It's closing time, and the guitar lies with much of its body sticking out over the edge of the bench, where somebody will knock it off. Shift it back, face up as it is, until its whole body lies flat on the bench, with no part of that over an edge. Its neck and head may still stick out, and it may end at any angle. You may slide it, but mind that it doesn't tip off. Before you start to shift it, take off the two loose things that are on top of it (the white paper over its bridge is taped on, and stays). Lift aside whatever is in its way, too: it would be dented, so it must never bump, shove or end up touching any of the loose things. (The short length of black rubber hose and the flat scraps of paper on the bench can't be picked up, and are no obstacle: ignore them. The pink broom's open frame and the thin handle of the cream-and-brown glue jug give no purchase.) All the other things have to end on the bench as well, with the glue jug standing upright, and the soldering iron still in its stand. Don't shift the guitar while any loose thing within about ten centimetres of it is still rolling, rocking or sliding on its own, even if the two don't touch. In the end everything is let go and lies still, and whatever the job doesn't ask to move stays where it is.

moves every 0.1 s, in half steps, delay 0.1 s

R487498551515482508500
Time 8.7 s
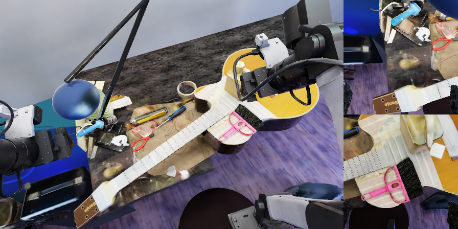C556 R551605336487588545596499530094 L419602301490588547596496526094

R476496602532462516500
R479498646546448520492
R484498669556438521492
R492498664560442518480
R496496653560446516484
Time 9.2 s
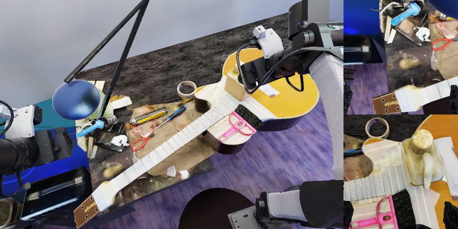C556 R551608355471579554589501547083 L419602301490588547596496526094

R498496623551456513491
R499496603543464510500
R501496569529476506500
R502498545518484504500
R496492518509492505500
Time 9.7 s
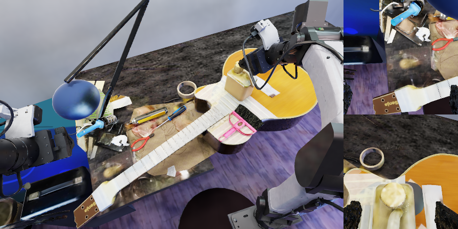C556 R553612375456565562578495562071 L419602301490588547596496526094

R492486501505494505500
R490482497505496505500
R490484497503496504500
R490484497503496504500
R490484497503496504500
R490484497505496505500
R490484497503496504500
R492484497503496504500
R492484497504496503500
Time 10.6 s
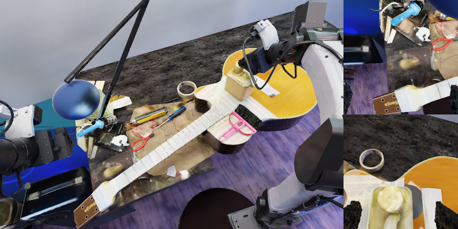C556 R553613376454564562577495563071 L419602301490588547596496526094

R496486497
R498488498
R500488500
R500490500
R500490498
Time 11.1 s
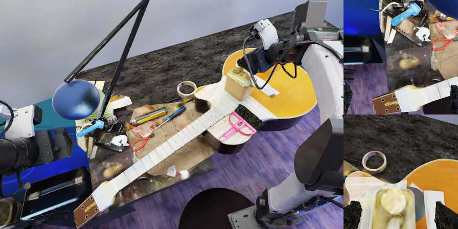C556 R552612375452563561577495564071 L419602301490588547596496526094

R500496498
hold
hold
hold
hold
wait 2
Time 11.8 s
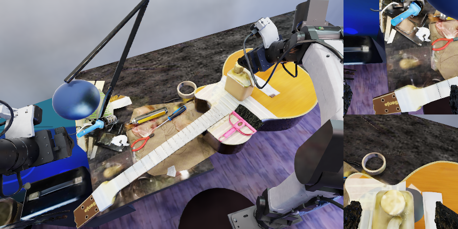C556 R552611376452562562577495564071 L419602301490588547596496526094

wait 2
R496510516508504499500
R492518533517506496500
R489538535514506498500
R488554533508506499500
R492554529502506500500
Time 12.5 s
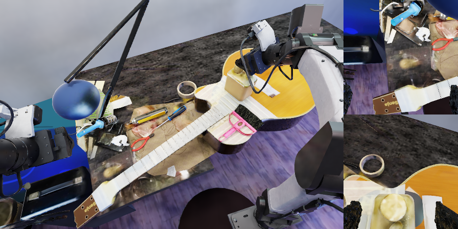C556 R550614377453560564576492564071 L419602301490588547596496526094

R497550524500506500500
R499544520
R500550514496504499500
R501548508492504501500
R503542504492504501500
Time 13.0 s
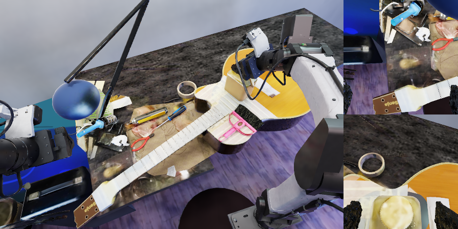C556 R549619378452560564576492564071 L419602301490588547596496526094

R503540504492504501500
R503540504492504501500
R503536506492504499500
R503536506494504499500
R503536506492504499500
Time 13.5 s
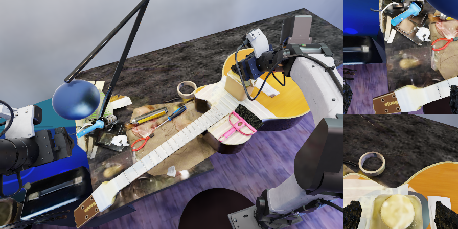C556 R549620378452560564576492564071 L419602301490588547596496526094

R503532506494504499500
R503522510
R503518508
R501512506
R501504504
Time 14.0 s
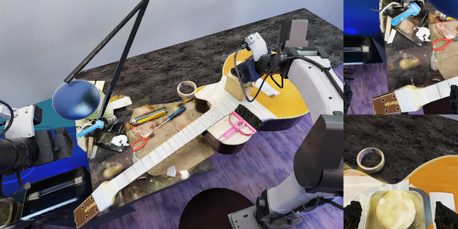C556 R549624378453562563577494563071 L419602301490588547596496526094

hold
hold
hold
hold
R494498499500500502485
R488498498498500502485
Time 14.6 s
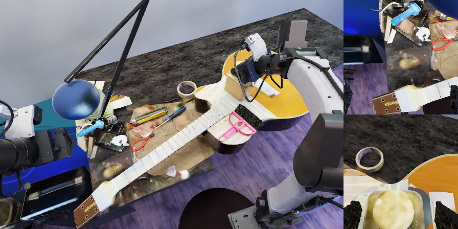C556 R549624378454562563577494563067 L419602301490588547596496526094

R490498499500500502479
R498498498500498500486
R504498499502500500460
R504498499502500500460
R503498496500500500468
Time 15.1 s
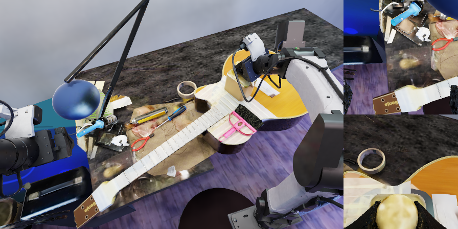C556 R548624378453562563577495563032 L419602301490588547596496526094

R503500496500500500469
R504498497500500500469
R503498496
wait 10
R491484509502498502490
R483470520505498505490
R485460520502500502490
R493448521500504502490
R478424531502508500490
R462402541504514499490
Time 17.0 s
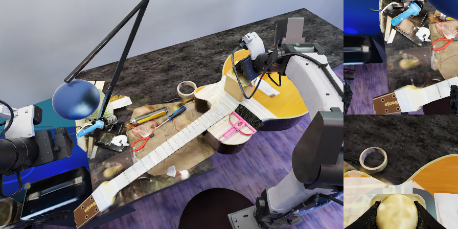C556 R547623379453565560578497563032 L419602301490588547596496526094

R419404564508514499490
R384418582510514499490
R360450586508514503490
R351470587505514505490
R350468595515514508490
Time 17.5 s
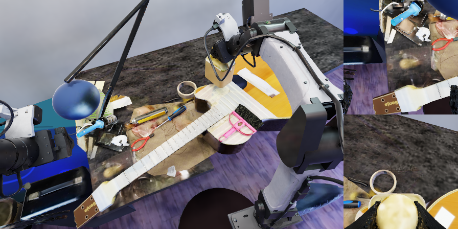C556 R525613388455566560578496563032 L419602301490588547596496526094

R349454605525516511490
R349458603530516514490
R348464599534514517490
R351484589534512519490
R352496583532512518490
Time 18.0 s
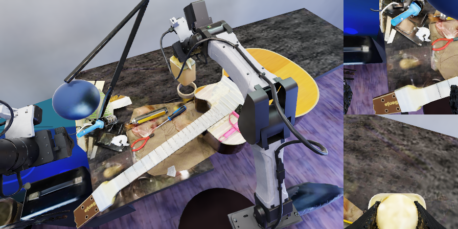C556 R492621400454566559577497564032 L419602301490588547596496526094

R361512576532510520490
R370518572534510521490
R399522559532508520490
R424518557530508520490
R459508549526508516490
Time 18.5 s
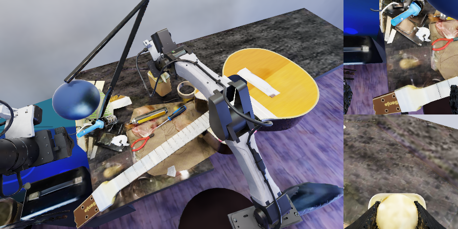C556 R467643405451566557575498566032 L419602301490588547596496526094

R480510542521508511490
R503526527508508503490
R512544516498508498490
R510538515498508498490
R510540515499508496490
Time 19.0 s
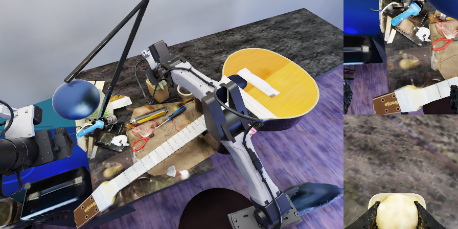C556 R464652404452567556575499566032 L419602301490588547596496526094

R510542517499508496490
R510544517499508496490
R507526521502508498490
R503506527508508503490
R505506527508508503490
R505506527508508503490
R503508525508508501490
R505508525508508501490
R505506527508508503490
R503506525506508503490
R503506521506506501490
R506506515504506501490
R507506511
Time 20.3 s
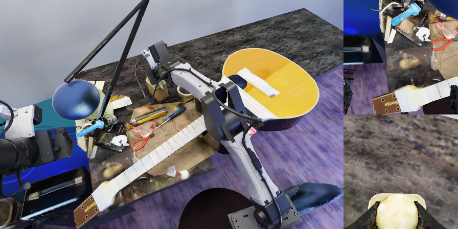C556 R464652406452565559576498565032 L419602301490588547596496526094

R505508507
R505508505
R506506503
R504508503
R504506501
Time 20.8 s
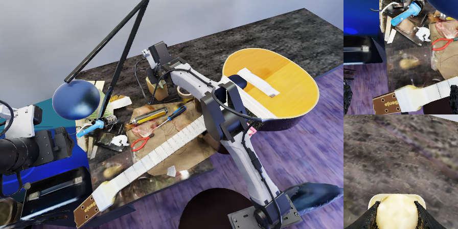C556 R464652407452564560577498564032 L419602301490588547596496526094

R504506501
R504506501
R504506501
R504506499
R504506499
R504506499
R502506498
R502506498
R502506498498500498528
R502506498498500498528
R502506498498500498525
R493490491
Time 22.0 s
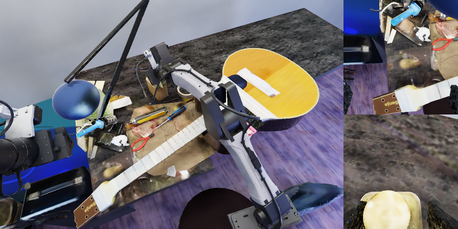C556 R466654409454565561578497562058 L419602301490588547596496526094

R491490489
R491490489
R491492489
R491456489503496504518
R491420489509496507518
R496388481511500509510
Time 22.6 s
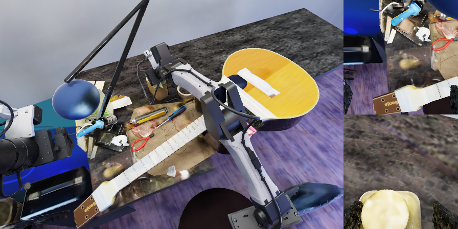C556 R466655409454565560578497562071 L419602301490588547596496526094

R501352478513502512500
R510338467509508511500
R519336460505514511500
R546352442494532511500
R568376424486550512500
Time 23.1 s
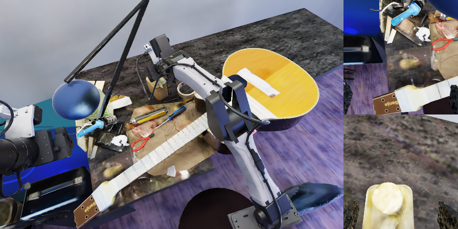C556 R470644406458567561581497559076 L419602301490588547596496526094

R597414392477568509500
R614450368471580506500
R624476355471588504487
R628484353475592503486
R632482354484596502482
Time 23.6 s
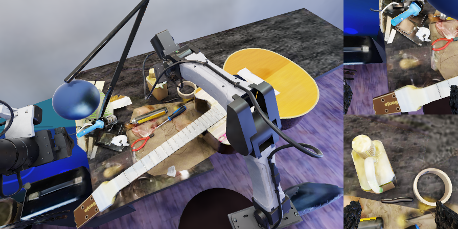C556 R488636385484578560597502523068 L419602301490588547596496526094

R634480352492598501489
R636476353500598498492
R637478351506596497500
R636480353515594494500
R639484351519590492500
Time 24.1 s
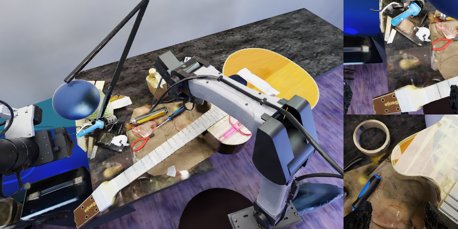C556 R511637360519583553595498469051 L419602301490588547596496526094

R632488356523582491500
R625490363525576491500
R608490383523562491500
R592492399521550491500
R568494426515534492500
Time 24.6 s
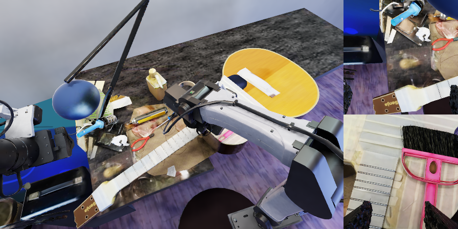C556 R531639336545577546573497432051 L419602301490588547596496526094

R550496444511522493500
R530494470508514497500
R518492484506508499500
R516488488506504499500
R516488488
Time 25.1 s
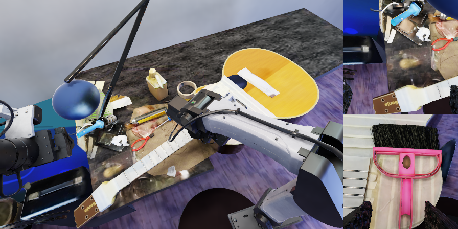C556 R536640331550575543565500424051 L419602301490588547596496526094

R516488488
R516488488
R516488488
R516490488
R513490490
R509494493
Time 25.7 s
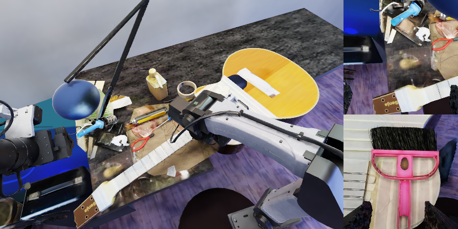C556 R537639330550574545564503424051 L419602301490588547596496526094

R507498495
R504500497
R503502496
hold
hold
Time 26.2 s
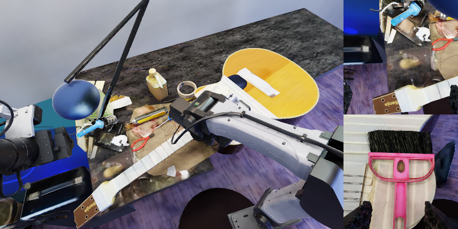C556 R538639330551573545564502423051 L419602301490588547596496526094

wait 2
R498520518505498505500
R495540536513494510500
R499562536509494507500
R499570536505496505500
R498558532503498504500
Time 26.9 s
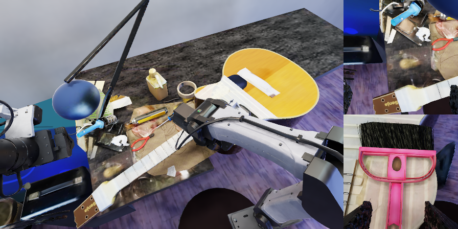C556 R540646330552573545566500425051 L419602301490588547596496526094

R496548528
R499538522502498502500
R500530516500500502500
R496514514
R492504513
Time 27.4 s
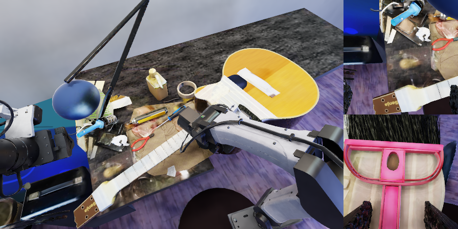C556 R542652330552573545566500425051 L419602301490588547596496526094

R492504513
R492504513
R492504513
R492504513
R492504513
R492504513
R490502513
R491500511
R491498507
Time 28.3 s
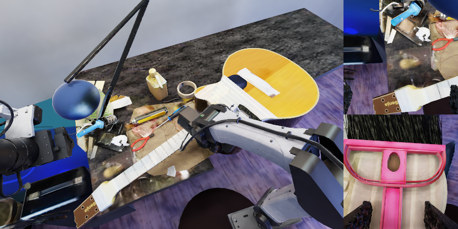C556 R542653331552573544566499425051 L419602301490588547596496526094

R496500503
hold
hold
hold
hold
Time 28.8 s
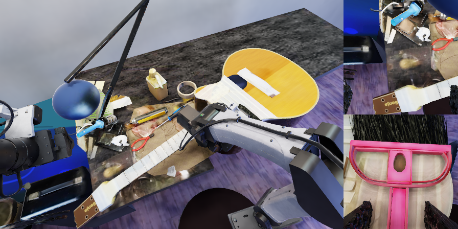C556 R541653332551573545566500425051 L419602301490588547596496526094

R498500498500500502460
R498500498500500502460
R498500498500500500467
R500500500500500500485
R500500500500500500486
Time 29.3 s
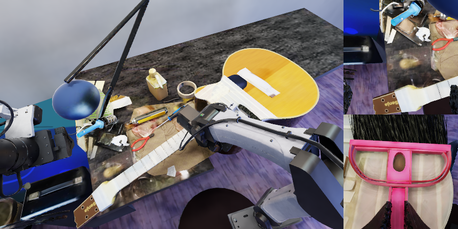C556 R541653332551573545566500425014 L419602301490588547596496526094

R500500500500500500486
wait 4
R503472496507498507490
R505446495512496514490
R487442522510486513490
R471446549507478509490
R453462597500462498490
R440472631497450494490
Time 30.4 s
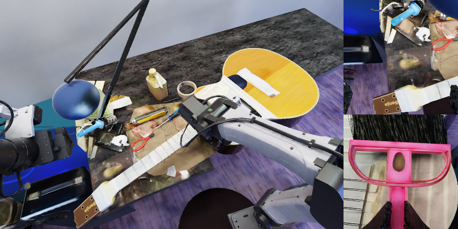C556 R538645336543574551570509429014 L419602301490588547596496526094

R433482659493440489490
R429482668495436489490
R427486670497432490490
R427490668499432492490
R427496668501432494490
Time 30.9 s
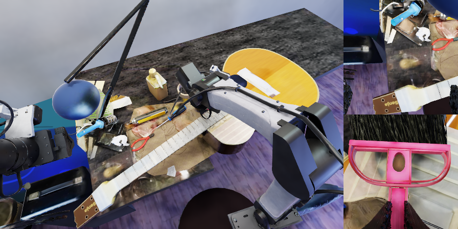C556 R528643365529576557589501454014 L419602301490588547596496526094

R425500668504432497490
R425512668506432499490
R424520665508432501490
R426536662510432503490
R429546656512432504490
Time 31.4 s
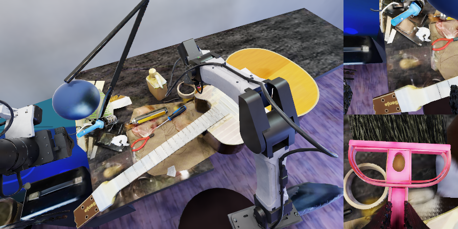C556 R516649395509578562599498489014 L419602301490588547596496526094

R434560649514434504490
R437568643516436504490
R444570634520442505490
R451566625522448505490
R463554600524462505490
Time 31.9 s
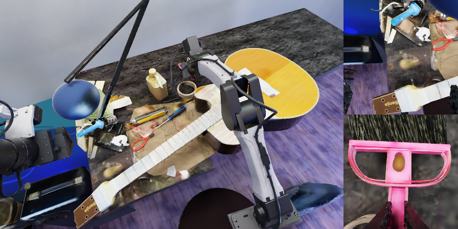C556 R509666421488577562598498522014 L419602301490588547596496526094

R474540577524474505490
R482546532510486503490
R483552510500494502490
R483542504
R485534506502496502490
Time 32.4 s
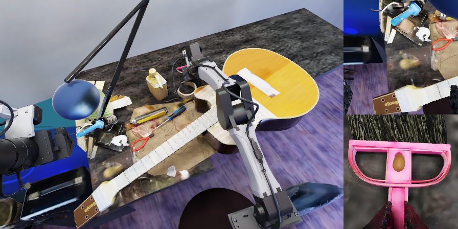C556 R507678428482577562595497532014 L419602301490588547596496526094

R485520506
R485508508503496504490
R485506506503496504490
R486506502
R486506502
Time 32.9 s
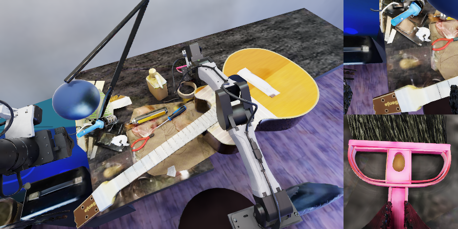C556 R507679429482576562595497532014 L419602301490588547596496526094

R486508502
R486508502
R486508502
R488508502
R489506505
R494506503
R496506503
R497506504
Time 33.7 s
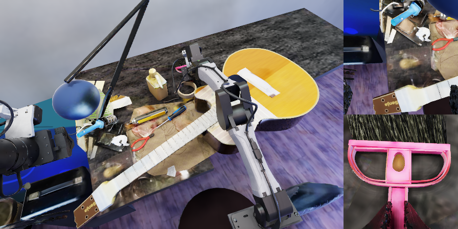C556 R506679429480575562594498533014 L419602301490588547596496526094

R500504502
R500504500
R500504500
hold
hold
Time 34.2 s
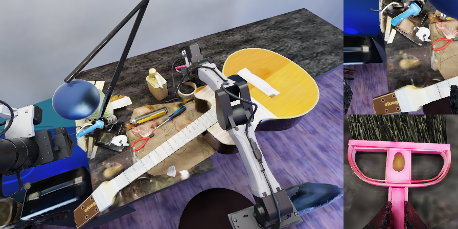C556 R506679430479575563594498533014 L419602301490588547596496526094

hold
hold
hold
R502502498
R503502496
R503502496
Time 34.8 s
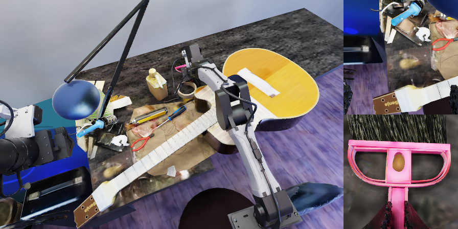C556 R506679430479574564594498533014 L419602301490588547596496526094

R501502496
R501502496498502498525
R501502496498500498525
R503502496498502498520
hold
hold
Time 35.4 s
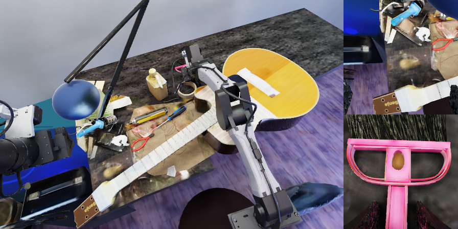C556 R506679430479575563594498533037 L419602301490588547596496526094

hold
R500466500504500501518
R500432500506500503518
R498400512515498506510
R499368524527496508500
R505330511533492510500
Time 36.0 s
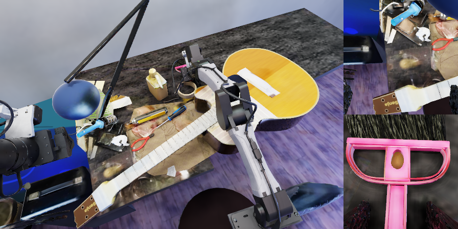C556 R506679430480575563594498533055 L419602301490588547596496526094

R509294495539490511500
R526280457541486513500
R545278435543484514500
R567310406537482513500
R576340397533482510500
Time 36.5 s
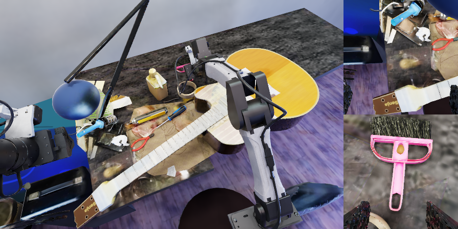C556 R512662416475573564592498538055 L419602301490588547596496526094

R578372385527480510500
R573392378523478507500
R570412364515478506486
R572426352511476506486
R570436348511474508480 L516510502501522508500
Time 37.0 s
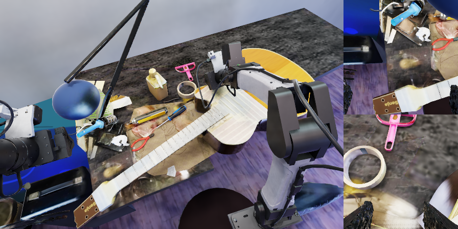C556 R530650388469572562589500545046 L419602301490588547596496526094

R571446344509474507488 L530520504502544516500
R567458343509472507482 L551550499495570520500
R563466343509468507487 L565566494493586521500
R559478344511466508482 L573580496492596517495
R556488348515464508489 L575588498492602515495
